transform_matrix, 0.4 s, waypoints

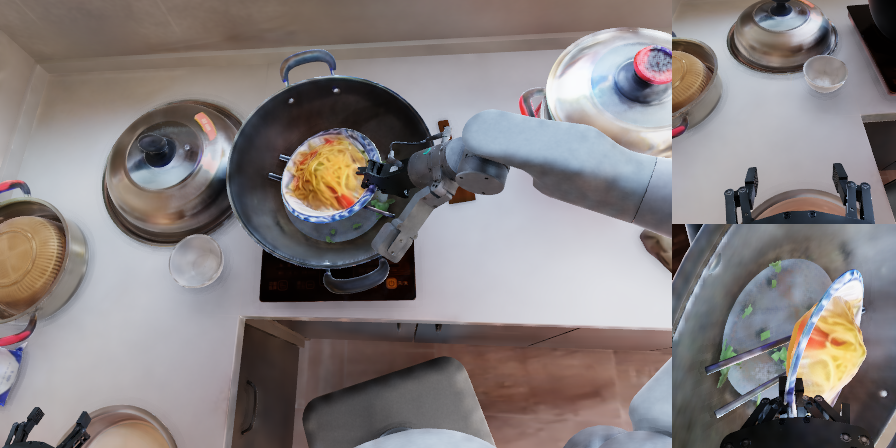R 473 -121 147, 39 51 -76, 46 61 65, 6. L 259 425 208, 76 -31 -57, -37 -93 1, 70. Camera 146 -56 874, 36 1 -93, -31 -94 -13
right matrix: -0.795 0.460 0.395 0.473 0.606 0.609 0.511 -0.121 -0.005 0.646 -0.763 0.147; gripper: 0.006
left matrix: 0.535 -0.370 0.760 0.259 -0.204 -0.929 -0.308 0.425 0.820 0.010 -0.572 0.208; gripper: 0.070

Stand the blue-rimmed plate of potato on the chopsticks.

right matrix: -0.797 0.475 0.372 0.466 0.604 0.629 0.490 -0.125 -0.001 0.615 -0.788 0.134; gripper: 0.000
